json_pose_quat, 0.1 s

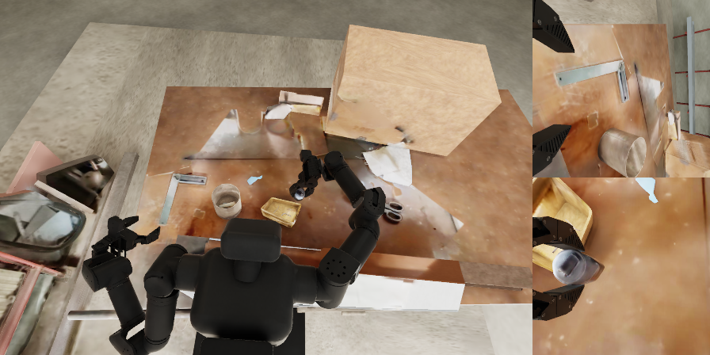R 487 -189 69, -2 15 -99, 14 -98 -16, 57. L 259 457 144, 75 -29 -60, -35 -94 2, 108. Camera -150 -45 1297, 51 2 -86, 8 -100 2
{"right": {"position": [0.487, -0.189, 0.069], "rotation": [0.078, -0.994, -0.073, 0.007], "gripper": 0.057}, "left": {"position": [0.259, 0.457, 0.144], "rotation": [0.089, 0.880, -0.155, 0.439], "gripper": 0.108}}

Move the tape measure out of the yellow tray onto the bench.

{"right": {"position": [0.508, -0.213, 0.064], "rotation": [0.080, -0.994, -0.069, 0.004], "gripper": 0.016}}
